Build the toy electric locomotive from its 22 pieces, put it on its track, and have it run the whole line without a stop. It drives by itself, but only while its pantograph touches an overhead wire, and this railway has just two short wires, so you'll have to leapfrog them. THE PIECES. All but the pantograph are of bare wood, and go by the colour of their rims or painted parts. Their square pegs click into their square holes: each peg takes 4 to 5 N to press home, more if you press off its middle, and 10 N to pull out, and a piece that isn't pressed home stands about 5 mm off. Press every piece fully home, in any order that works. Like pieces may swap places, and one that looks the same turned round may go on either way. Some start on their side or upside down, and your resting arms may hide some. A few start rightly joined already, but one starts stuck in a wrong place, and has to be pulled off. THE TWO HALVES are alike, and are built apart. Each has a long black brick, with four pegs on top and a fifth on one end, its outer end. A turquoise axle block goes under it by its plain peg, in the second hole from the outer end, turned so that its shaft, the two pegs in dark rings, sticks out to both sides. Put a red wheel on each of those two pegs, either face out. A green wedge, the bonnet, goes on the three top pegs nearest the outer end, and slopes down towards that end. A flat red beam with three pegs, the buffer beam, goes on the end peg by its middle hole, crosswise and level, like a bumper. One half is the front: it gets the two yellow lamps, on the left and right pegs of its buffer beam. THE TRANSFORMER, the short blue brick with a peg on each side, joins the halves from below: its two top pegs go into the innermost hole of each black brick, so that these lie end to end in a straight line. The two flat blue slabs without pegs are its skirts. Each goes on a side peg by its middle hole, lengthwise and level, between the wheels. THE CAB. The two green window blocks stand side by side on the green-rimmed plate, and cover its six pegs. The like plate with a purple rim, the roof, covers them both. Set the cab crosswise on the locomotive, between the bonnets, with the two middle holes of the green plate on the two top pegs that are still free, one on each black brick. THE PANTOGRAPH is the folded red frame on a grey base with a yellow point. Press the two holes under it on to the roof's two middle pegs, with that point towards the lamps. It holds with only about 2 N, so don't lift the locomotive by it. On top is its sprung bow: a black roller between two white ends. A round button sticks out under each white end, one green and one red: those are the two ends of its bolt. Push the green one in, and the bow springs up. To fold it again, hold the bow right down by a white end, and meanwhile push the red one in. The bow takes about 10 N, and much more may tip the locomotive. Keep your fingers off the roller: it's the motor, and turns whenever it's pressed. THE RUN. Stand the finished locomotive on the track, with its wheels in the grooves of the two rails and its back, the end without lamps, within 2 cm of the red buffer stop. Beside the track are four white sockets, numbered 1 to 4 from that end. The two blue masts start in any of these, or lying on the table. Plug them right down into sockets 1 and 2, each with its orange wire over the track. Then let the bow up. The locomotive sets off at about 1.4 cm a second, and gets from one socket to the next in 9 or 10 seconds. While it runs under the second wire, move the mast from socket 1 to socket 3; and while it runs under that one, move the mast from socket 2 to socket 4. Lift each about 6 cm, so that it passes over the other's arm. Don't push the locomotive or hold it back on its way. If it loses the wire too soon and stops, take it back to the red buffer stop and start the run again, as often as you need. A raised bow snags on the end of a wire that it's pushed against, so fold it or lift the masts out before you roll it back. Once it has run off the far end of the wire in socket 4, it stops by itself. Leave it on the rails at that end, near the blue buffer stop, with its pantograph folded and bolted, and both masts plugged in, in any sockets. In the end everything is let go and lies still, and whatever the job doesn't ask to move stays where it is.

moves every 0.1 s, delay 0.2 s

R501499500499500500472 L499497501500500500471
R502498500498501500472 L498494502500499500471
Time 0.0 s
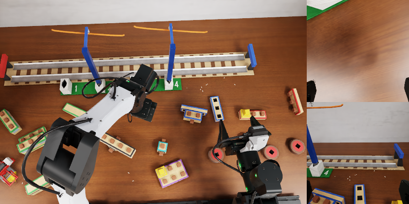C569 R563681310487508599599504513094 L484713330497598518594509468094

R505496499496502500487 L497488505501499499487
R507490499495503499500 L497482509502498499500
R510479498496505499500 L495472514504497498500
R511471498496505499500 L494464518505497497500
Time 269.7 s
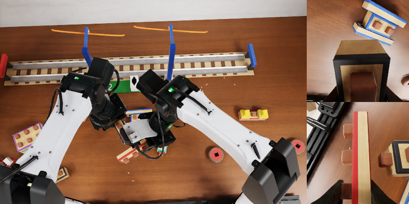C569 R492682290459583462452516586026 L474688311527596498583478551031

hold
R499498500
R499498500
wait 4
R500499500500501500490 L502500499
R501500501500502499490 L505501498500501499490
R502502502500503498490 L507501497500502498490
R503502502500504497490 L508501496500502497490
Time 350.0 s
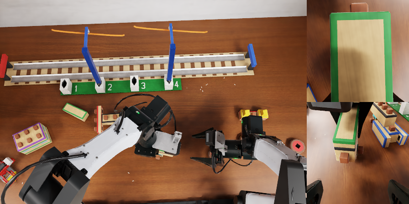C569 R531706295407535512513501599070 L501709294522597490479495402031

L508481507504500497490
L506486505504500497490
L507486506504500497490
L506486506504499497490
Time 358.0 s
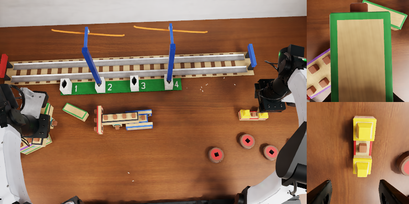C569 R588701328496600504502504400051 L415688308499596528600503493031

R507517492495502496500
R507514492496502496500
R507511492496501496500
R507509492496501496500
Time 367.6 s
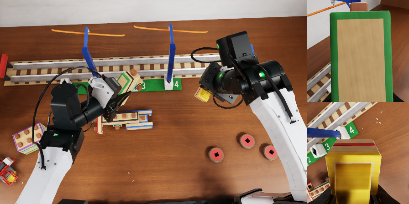C569 R538664328481590539584535459030 L481667329573529562563507423031

R467475477506475501490 L530526481508518495490
R471477480506479502490 L525523482505515497490
R471476477506478503490 L524528474502516498490
R470476473506476502490 L525523469508517497490
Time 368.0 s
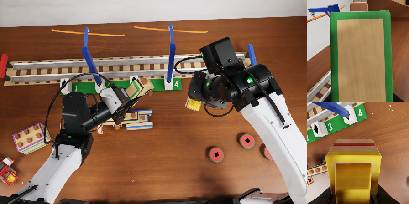C569 R529664322477591534592532476030 L489674327582518555553513416031

R474476477505479503490 L521519474506515498490
R473477475505478503490 L519524469503515499490
R472477471505476503490 L517518467507515498490
R469477466505473503490 L517518463507516498490
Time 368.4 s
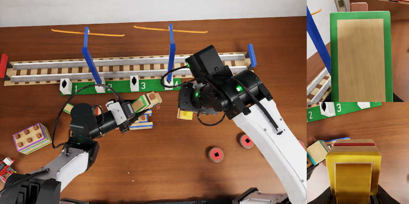C569 R522664316474592529595529493030 L494679320589510545543519412031

R472477467505473504490 L515519465504515499490
R480476476505480505490 L511514475501511500490
R483478479505482505490 L509511480501509501490
R484479480505484505490 L508508483502507501490
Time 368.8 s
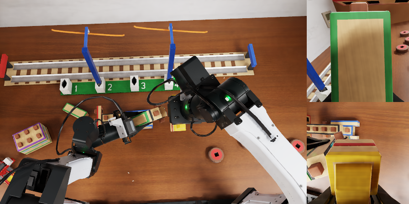C569 R515664307471593522595527514030 L497682311594503535533527410031

R486479482504486505490 L507508486501506501490
R487484486503489505490 L506508490500505501490
R488488490503491506490 L505507494499504501490
R487490491503491506490 L505507495499503501490
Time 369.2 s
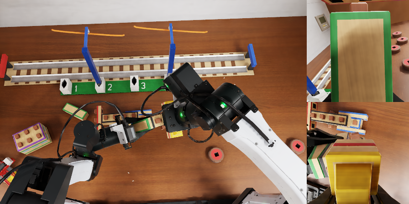C569 R512663303469593519594526524030 L498683307595502531529529409031

R489493490502492505490 L505507495499503501490
R491494490501493504490 L505507495499503501490
R491495492501494505490 L505507495499503501490
R491495494502494505490 L505506495499503501490
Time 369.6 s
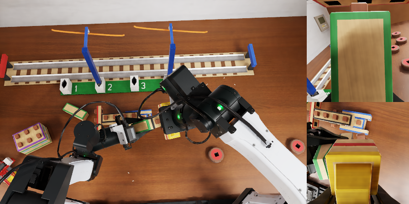C569 R510664303468593519592526528030 L498683307595502531529529409031

R491495493501494504490 L504506495499503501490
R492492492501494504490 L503505496
R493491492501494505490 L503504497
R493491493501494504490 L503504497
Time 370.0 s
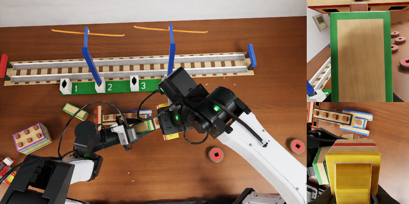C569 R509666303468593519592526528030 L499683306595503530528529408031

R493490493501494504490 L503503497
R493490493501495504490 L503503497
R493490493501495505490 L503503497
R493490493501495505490 L503503497
R493490493501495504490 L503503497
R493489493501495504490 L503503497
R493489493501495504490 L502502498
R494489493501495505490 L501501499
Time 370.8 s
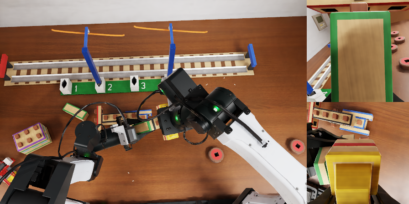C569 R509667303468593519592526529030 L499684306596503529527528408031

R494489493501495505490
R494489493501495504490
R494489493501495504490
R491490493501494505490
R488491492500494505490
R486492491500494505490
R484494491499493506490
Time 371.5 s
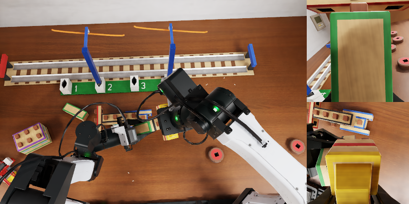C569 R509667303468593519592526529030 L499684306596503528526529408031

R486494492499494505490
R489495492498495504490
R490495492498495504490
R491495493499495504490
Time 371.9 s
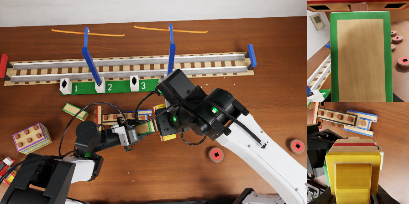C569 R507666303466592519591528531030 L499684306596503528526529408031

R491495493499495504490
R491495493499495504490
R491495493499495503490
R491495493499495503490
R491495493499495504490
R491495493499495504490
R491495493499495503490
R491494493499495503490
R491494493499495504490
R491494493499495504490
R491494492499495504490
R491493491499495504490 L501499500
R490492490499495504490
R490491489500494504490
R490491489500494504490
R490491490499494505490
R491491490499495505490
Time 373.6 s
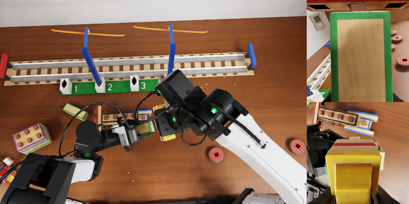C569 R507666302466592519591528531030 L499685306596504528526528408031

R491491490499495505490
R491491490499495505490
R491491490499495505490
R491491490499495505490
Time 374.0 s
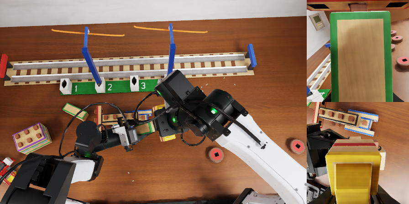C569 R507666302465592519591528531030 L499685305596504528526528408031

R492492491499495504490
R494492494500496504490
R494493494500496504490
R494493494500497504490
R494493495500497503490
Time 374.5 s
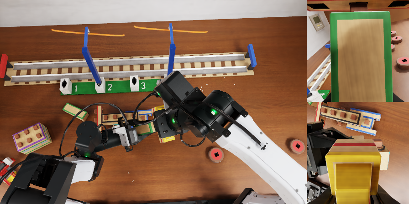C569 R506666301464592518590529532030 L500684305596503528526529408031

R498494499
R499495500
R499495500
R499495500
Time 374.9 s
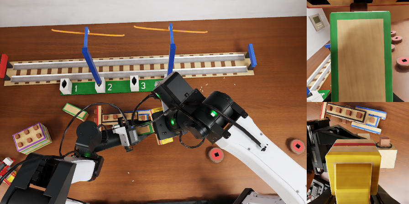C569 R505666300462591516589531534030 L500684305596503528526529408031

R500495500
R500495500
R500495500
R500495500
R500495500
R500495500
R501495502
R502495503 L499500501
R504495505502499500490 L498500501
R505495507503499500490 L498499502
R505495507503500500490 L498499502
R505495506 L498499501
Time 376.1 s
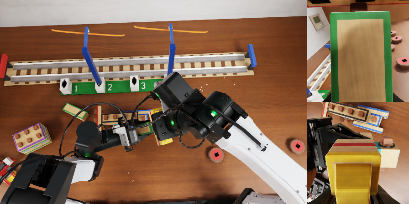C569 R504666299461591515588532536030 L500684305596503528526529408031

R505495506 L498499501
R505495506
R505495506
R505496506
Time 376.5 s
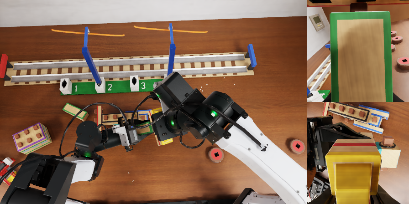C569 R504665299461591515587531537030 L500684305596503528526529408031

R504496506
R503496504
R502497504
R502497504
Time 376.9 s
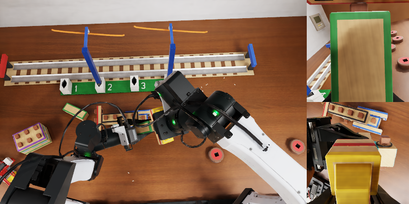C569 R505665300461591516588531537030 L499684306596503528526529408031

R502497504
R502497504
R502497504
R501497503
R501497503
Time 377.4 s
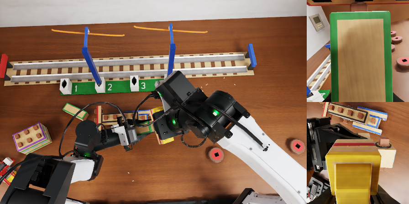C569 R505665300461591516588531537030 L499684306596503527525529408031

R501498502
R501499502
R501499502
R501499501
R501499502
R501499502
R501499502
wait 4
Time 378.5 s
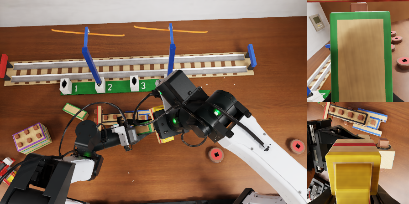C569 R505664301460590517588532537030 L499684306596503527525529408031

hold
R501501501
R501502503 L499500501
R501502503499501499490
R501503504 L498500501
R500503503
R499505502
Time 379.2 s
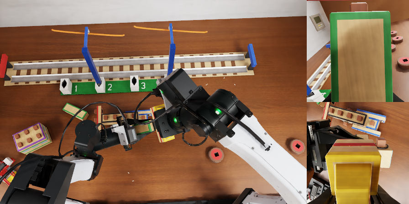C569 R506664301460590517588532536030 L499684306596503528526529408031

R498505501
R498505501
R498505501
R498505501
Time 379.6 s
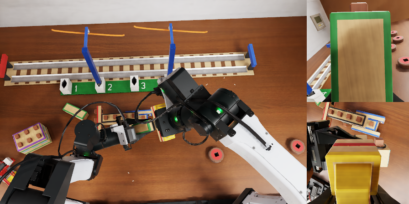C569 R506664302460590518588532536030 L498684306596503528526529408031

R498505501
R499504501
R499502500
hold
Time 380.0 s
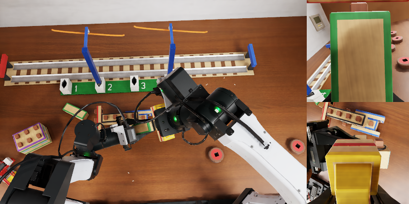C569 R506664302461591517588531535030 L499684306596503527525529408031

hold
R499502500
R499504501499500499490
R498506501
R498507501498500498490
R498506501
R498506501498500498490
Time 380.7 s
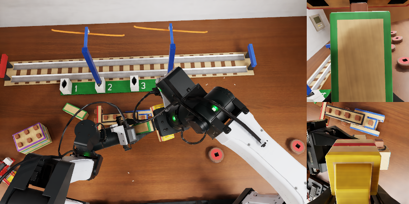C569 R505666302462591516588531535030 L499684306596503527525529408031

R499504501
R499503500
hold
hold
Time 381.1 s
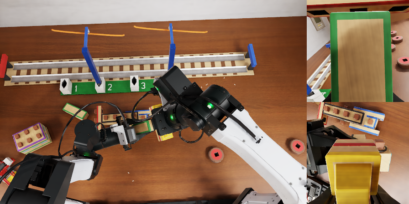C569 R505667303463592515589530535030 L498684306596503528526528408031

hold
R499506500501500499490 L501497498501501499490
R498510500502501497490 L502494498503502499490
R499517500501501495490 L504489495505504499490
R501524500500502494490 L507484492507507498490
R502527499498502494490 L508481491508508498490
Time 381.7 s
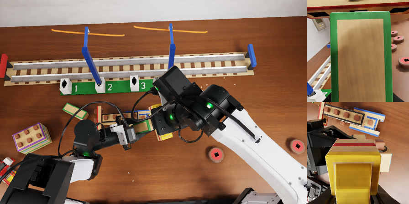C569 R504667303463592516589529535030 L498684307596503528526529408031

R503528497496502493490 L508479490509509498490
R504529496495501492490 L509476488511510497490
R504532495494501492490 L510473486513511497490
R504528496495501493490 L509476488511510497490
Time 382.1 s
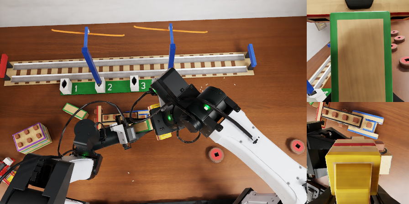C569 R504668304464592518589528535030 L498684307596503529527529408031

R504524496496501494490 L508480489510509498490
R503520497497501495490 L507484491508507498490
R503516497498501496490 L505487493506506498490
R503513497498501497490 L504490494504505499490
R503512497498501497490 L504491494504505499490
R502509497499501498490 L504493495504504499490
R502506498 L503496495502503499490
R502504498500501499490 L502498496501502500490
R502501498501501500490 L501501497500501500490
R502500498 L501501497
R502500498 L501501497
R502500498 L501501497
R502500498 L501501497
R502500498 L501501497
R502501498 L501501497
R502501498 L501502497
R502502498 L501503497
R502502498 L501503497
